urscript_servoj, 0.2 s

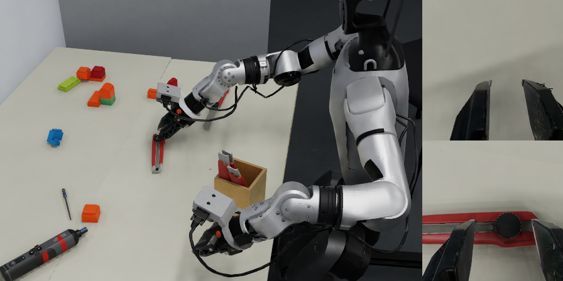R joints -62 -16 30 44 51 43 -16, 446 -55 38, 70 20 -69, 25 -97 -3, 41. L joints 14 66 23 -9 -51 42 -27, 259 322 75, 71 -18 -68, -24 -97 1, 24. Camera 87 1010 819, 17 -79 -59, -98 -21 0
servoj([-1.0870, -0.2755, 0.5156, 0.7641, 0.8947, 0.7437, -0.2793]) # right
rq_move(128) # right
servoj([0.2431, 1.1491, 0.4035, -0.1533, -0.8877, 0.7267, -0.4627]) # left
rq_move(182) # left

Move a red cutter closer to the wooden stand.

servoj([-1.1242, -0.2219, 0.5538, 0.9579, 0.8297, 0.6248, -0.1993]) # right
rq_move(162) # right
rq_move(180) # left
